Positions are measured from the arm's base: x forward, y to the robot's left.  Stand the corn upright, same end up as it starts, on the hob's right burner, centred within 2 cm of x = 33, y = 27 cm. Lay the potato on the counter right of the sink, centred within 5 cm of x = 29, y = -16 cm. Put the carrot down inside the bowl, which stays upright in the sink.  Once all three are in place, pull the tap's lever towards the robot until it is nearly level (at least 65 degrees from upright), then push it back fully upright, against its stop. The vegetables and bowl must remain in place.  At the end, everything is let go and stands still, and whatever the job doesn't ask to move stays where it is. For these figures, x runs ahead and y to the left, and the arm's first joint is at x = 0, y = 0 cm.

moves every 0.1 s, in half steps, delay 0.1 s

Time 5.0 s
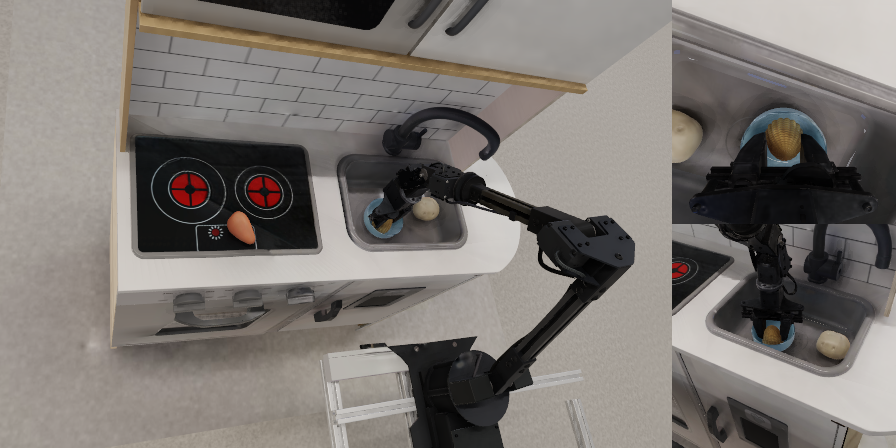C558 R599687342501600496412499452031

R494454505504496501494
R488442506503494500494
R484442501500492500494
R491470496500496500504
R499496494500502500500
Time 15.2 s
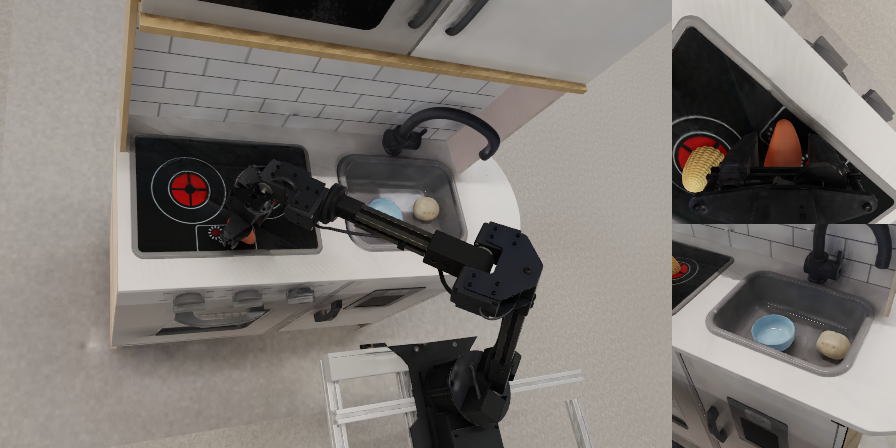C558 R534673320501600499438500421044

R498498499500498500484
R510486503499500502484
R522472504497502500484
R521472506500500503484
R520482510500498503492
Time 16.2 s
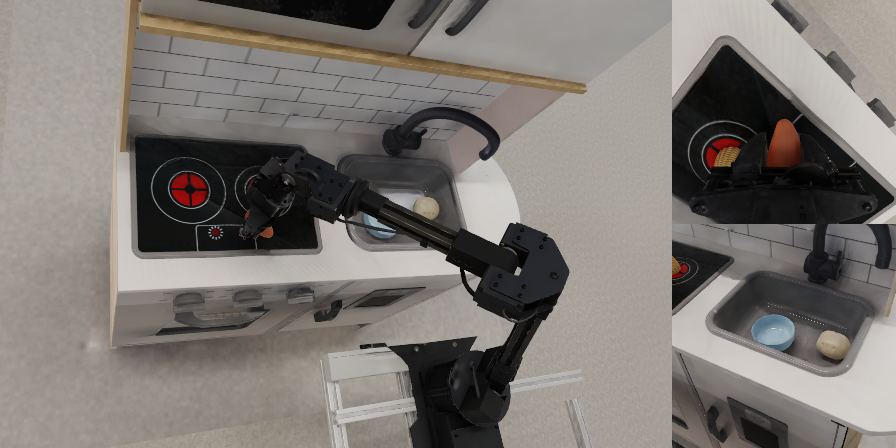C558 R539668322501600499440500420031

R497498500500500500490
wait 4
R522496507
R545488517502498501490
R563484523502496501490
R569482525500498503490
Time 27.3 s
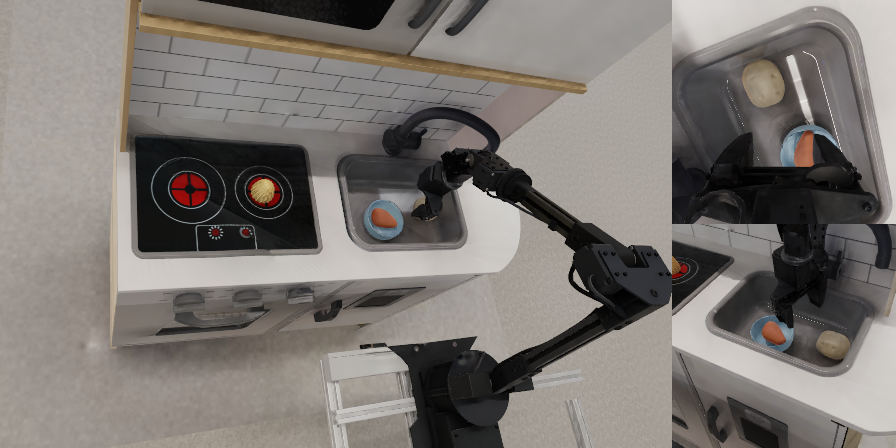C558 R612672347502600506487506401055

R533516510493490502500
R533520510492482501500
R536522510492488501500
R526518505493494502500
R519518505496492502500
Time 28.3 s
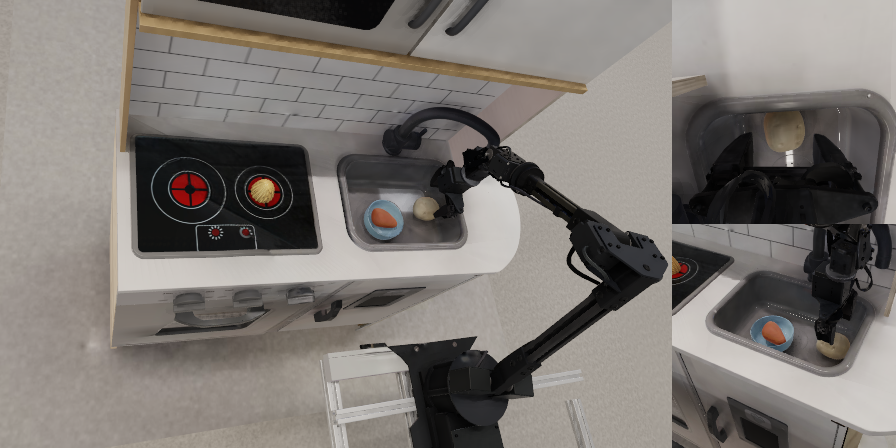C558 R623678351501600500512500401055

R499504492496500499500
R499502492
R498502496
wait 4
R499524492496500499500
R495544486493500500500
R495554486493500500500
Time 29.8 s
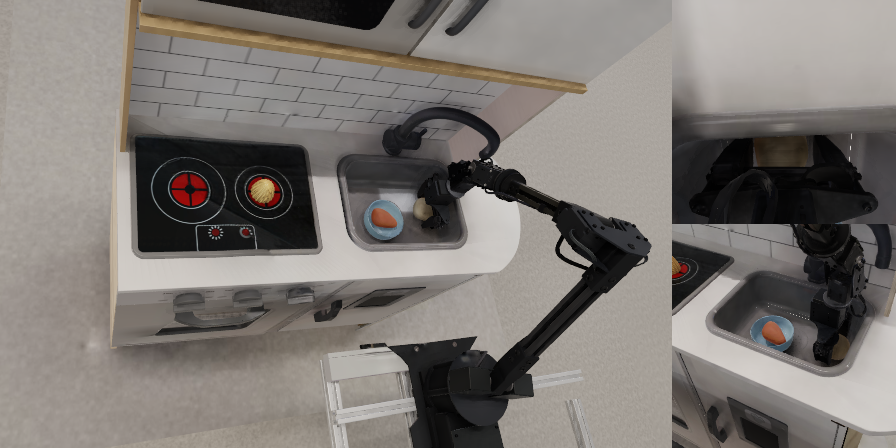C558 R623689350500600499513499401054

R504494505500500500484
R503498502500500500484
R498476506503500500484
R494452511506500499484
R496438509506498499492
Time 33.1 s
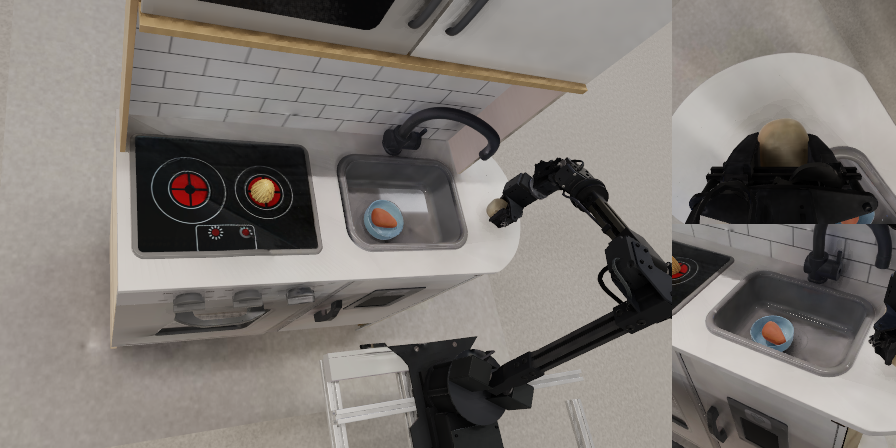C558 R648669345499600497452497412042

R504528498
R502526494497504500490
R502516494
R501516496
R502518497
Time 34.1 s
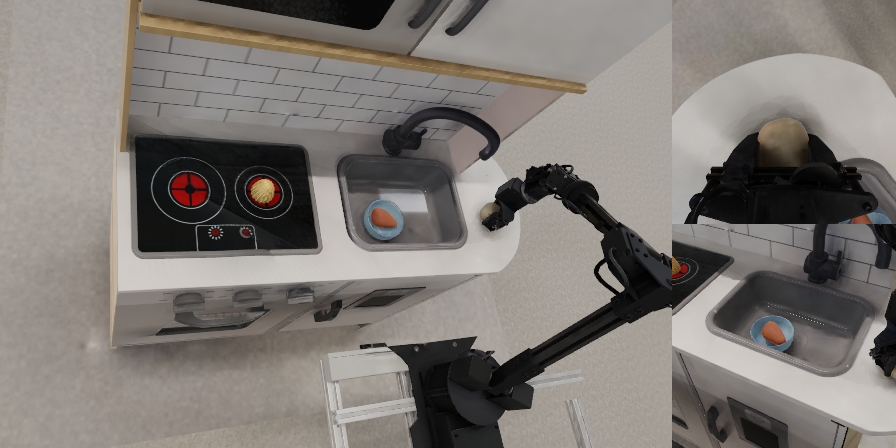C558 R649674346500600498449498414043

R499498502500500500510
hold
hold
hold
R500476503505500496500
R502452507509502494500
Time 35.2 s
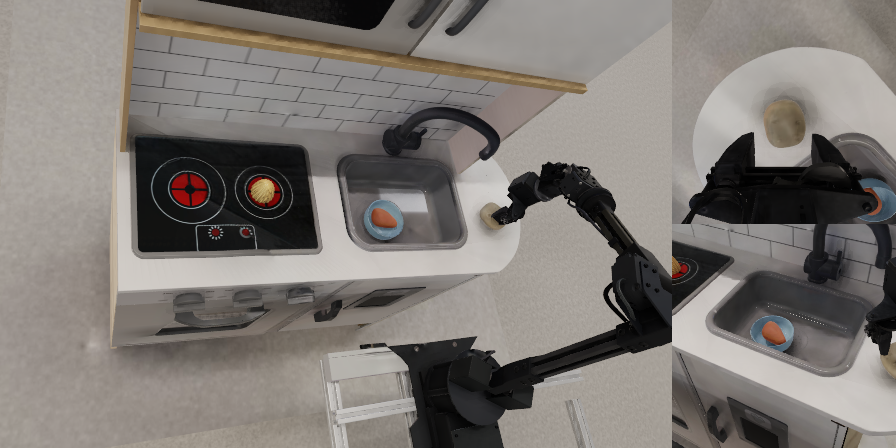C558 R647662346506599516441516421050

R458468506533514500484
R457472507533514503484
R454476508534514506484
R450482507534514508484
R448484508534512511485
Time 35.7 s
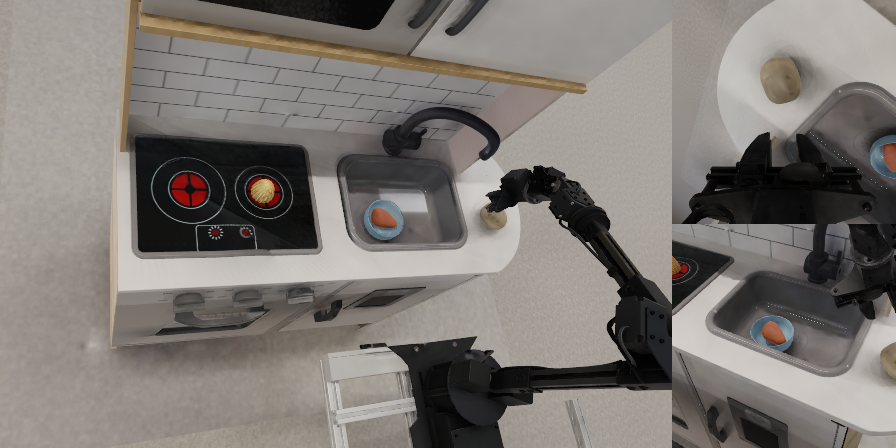C558 R637656348510590543429536440021

R447488510533510516488
R449494511533512520494
R446506511529510522500
R447512513526510525500
R449514517525508527500
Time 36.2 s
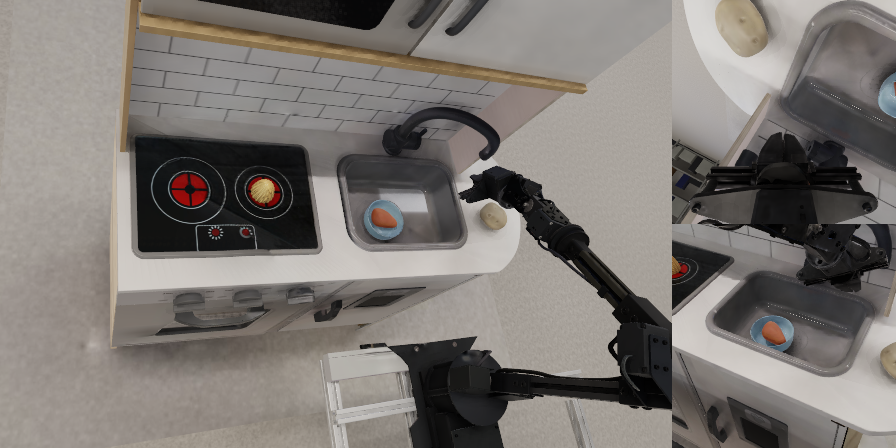C558 R625654352503574568416538462003

R453516519524510521500
R471518508512500514500
R470516513513496515500
R468508528525500524500
R464510538526502525500
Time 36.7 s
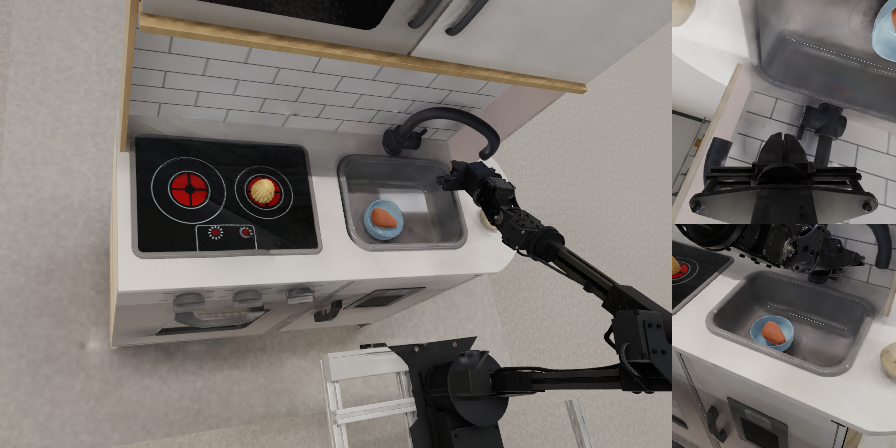C558 R616654358495556583407527476003

R463508542525502524500
R476508525513500513500
R483508525513500513500
R483502535521502519500
R483508532518502516500
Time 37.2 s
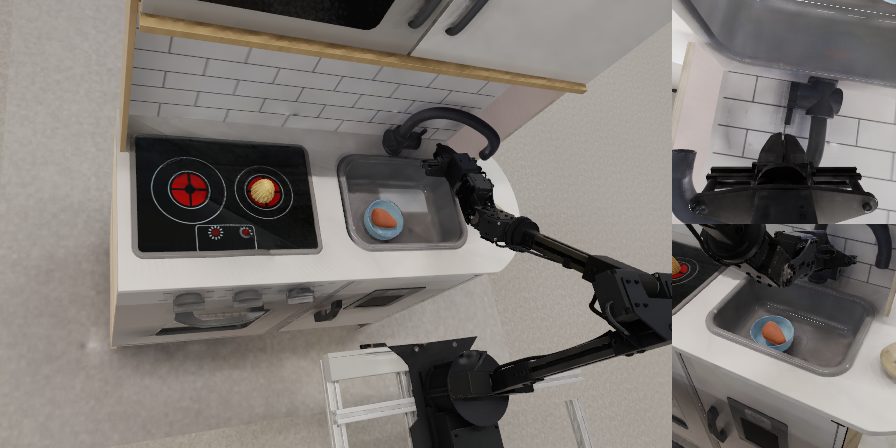C558 R611655365488538592403515481003

R487506523515502514500
R491500518515502514500
R496502512508500509500
R494502511507500508500
R495496514511502511500
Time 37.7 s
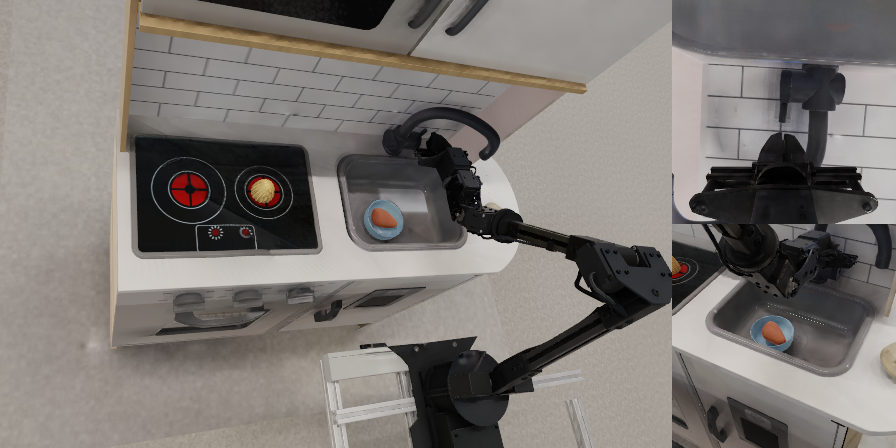C558 R609655370486525596401506484003

R495500514510502510500
R501504506
R507504498499502502500
R508502496498504499500
R504502498
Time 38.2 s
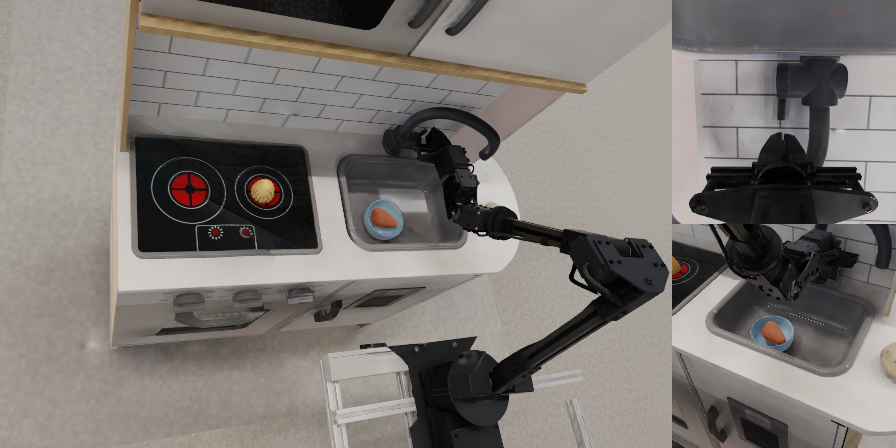C558 R609655372486519597401502486003

hold
hold
hold
R504502518
R506506538500504500500
R503518535
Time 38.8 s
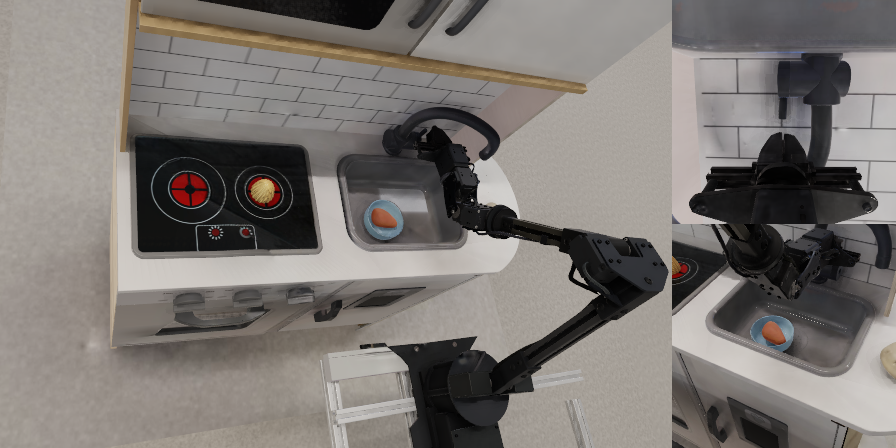C558 R609654374487518598401502486003

R501528526496502499500
R504546505491500498500
R504558488491500498500
R508538473491502498500
R509524462485502496500
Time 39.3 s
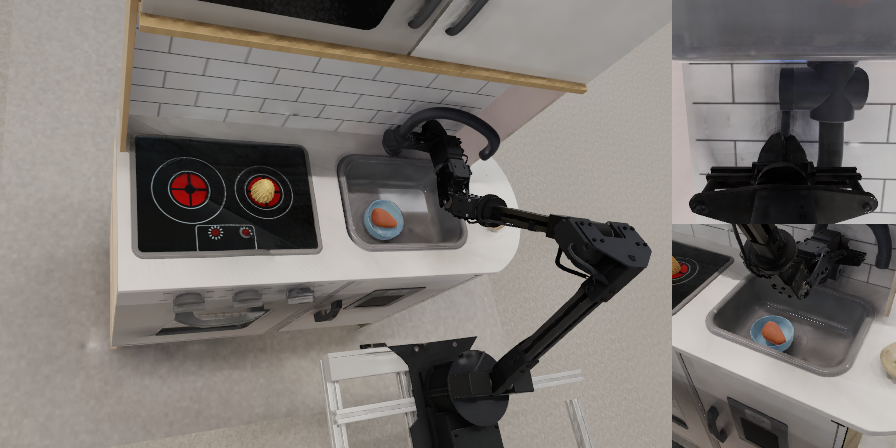C558 R609657378488514598401501487003

R511528456476500495500
R510538457471500495500
R509542462466500494500
R508544466466500494500
R510524460474500495500
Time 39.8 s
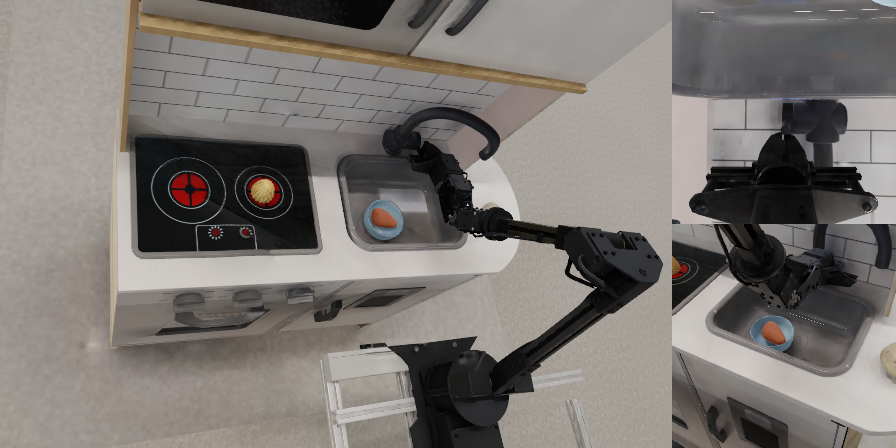C558 R610664370489534593401501488003

R512518451476500495500
R510516460482500497500
R505516484494500498500
R502522494
R501526496
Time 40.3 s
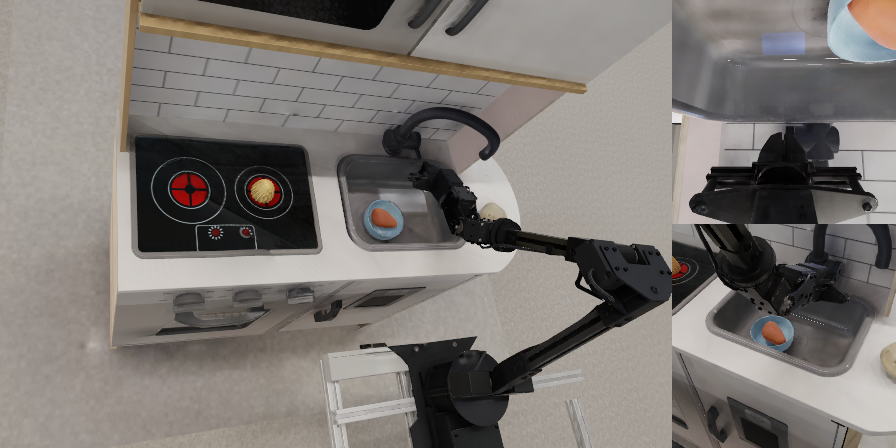C558 R612668363490547588401501488003

R500532493494500498500
R502526494
R502520497
R496504502500498500500
R491494506502496501500
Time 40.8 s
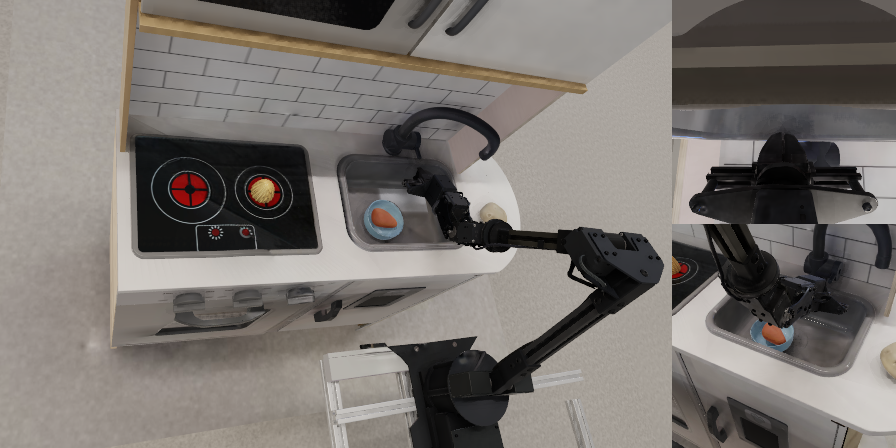C558 R612673362491549587401502488003

R494492505
R496496502
hold
hold
R492502517
R486504535502496501500
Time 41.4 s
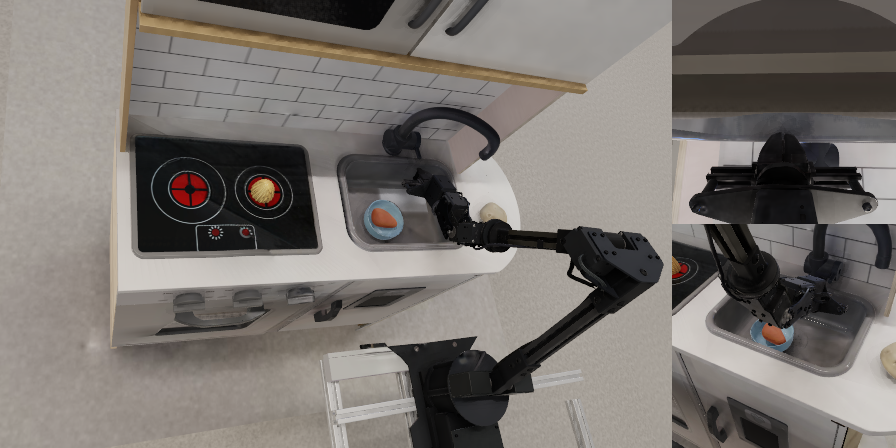C558 R612673363490548587401502488003

R486480535504496501500
R487462530
R491444528506498502500
R491430531510500503500
R490440533509498502500
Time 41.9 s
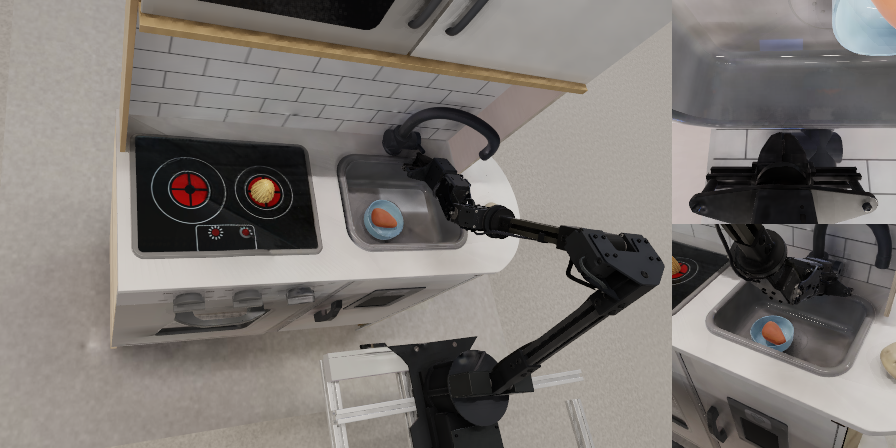C558 R610669369489550586401501487003

R490454533506498499500
R493474532503500500500
R493490530500498500500
R499486504498498499500
R505474486
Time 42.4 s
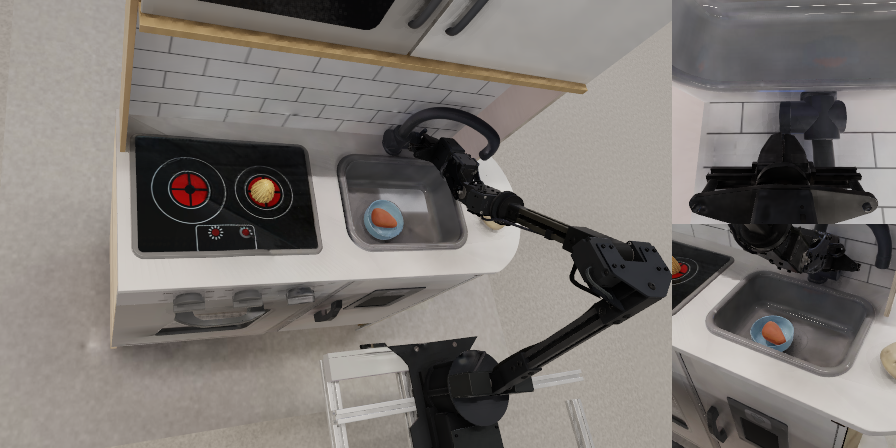C558 R609663373489551585401501487003

R508478473504500498500
R511490463
R510504467
R509502474504502498540
R510502477504502498540
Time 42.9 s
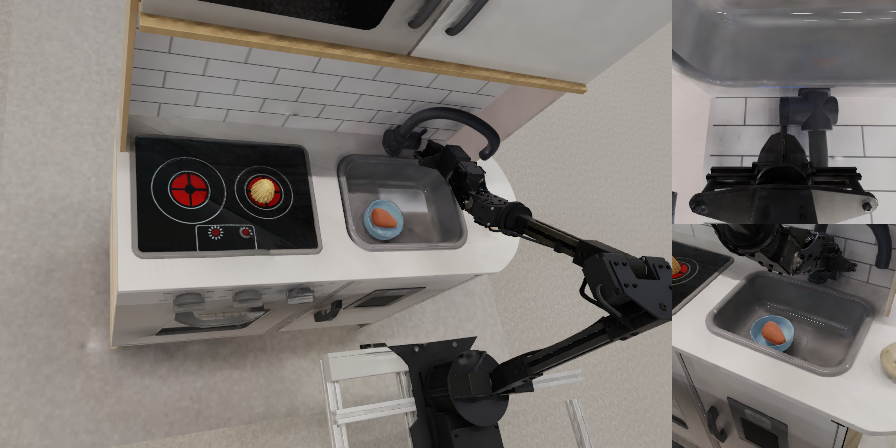C558 R610660368489549586401502486009

R510504477501502498539
R509500482503502500520
R507500485503502500508
R508500486
R507498490
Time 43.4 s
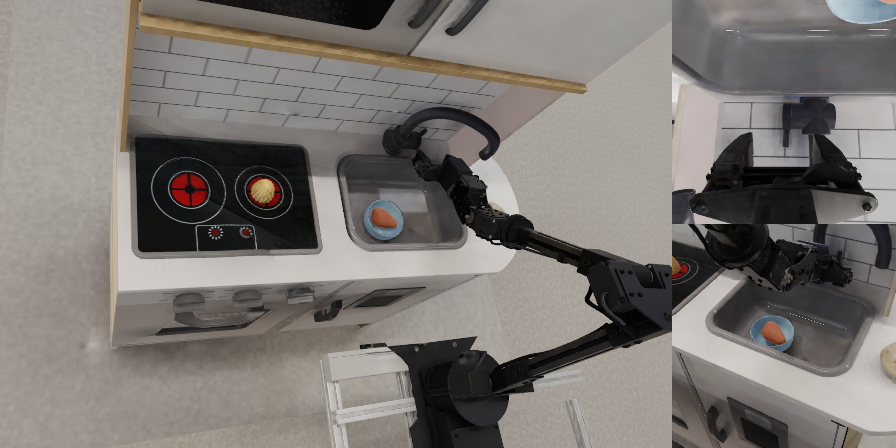C558 R611661363489548587401502487055

R501500498
R493504502499498502500
R494504501
hold
hold
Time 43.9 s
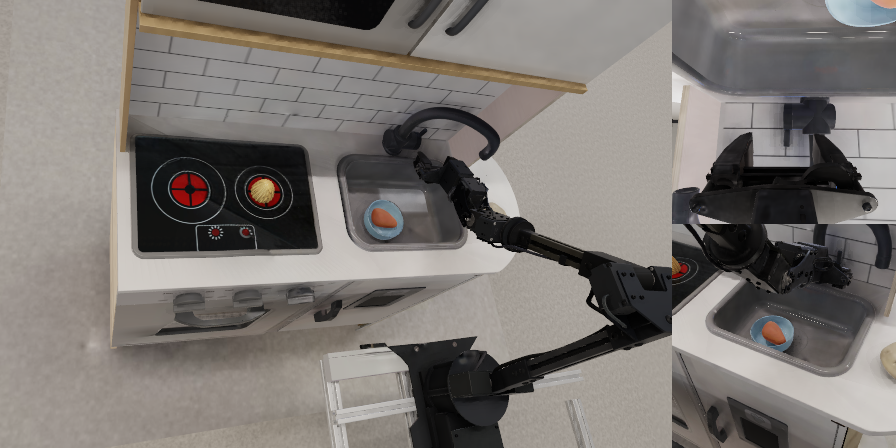C558 R611661363489548587401502487055

hold
hold
hold
hold
hold
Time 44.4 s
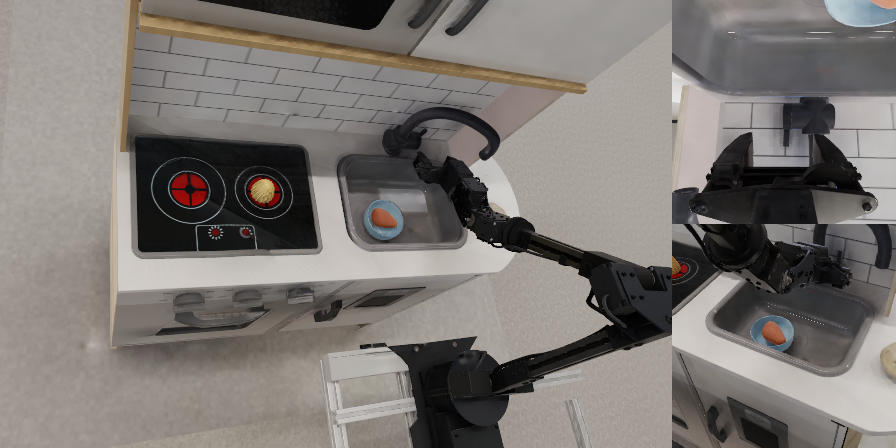C558 R611661363489548587401502486055

hold
hold
hold
hold
hold
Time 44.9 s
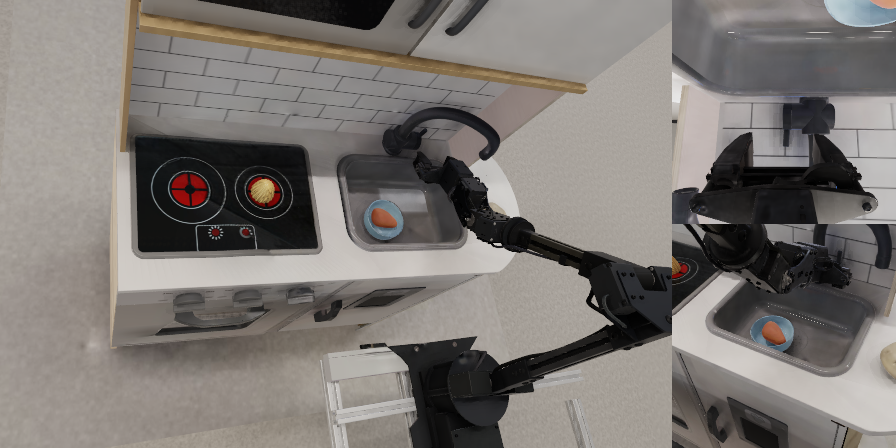C558 R611661363489548587401502486055

hold
hold
hold
hold
hold
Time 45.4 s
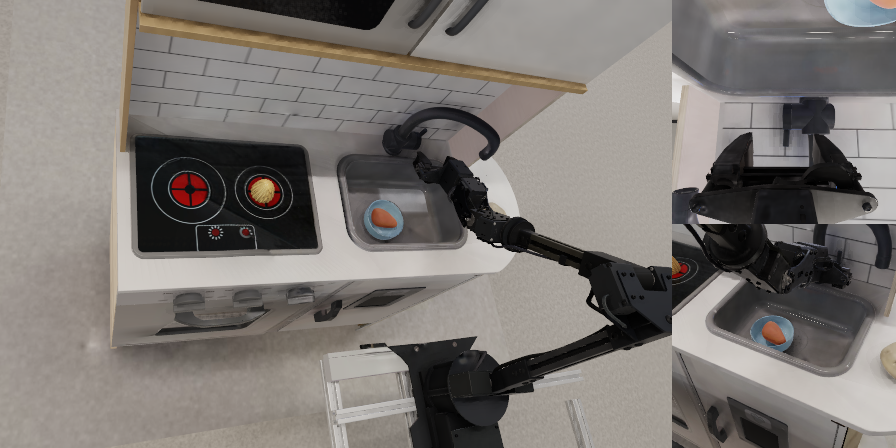C558 R611661363489548587401502486055

done
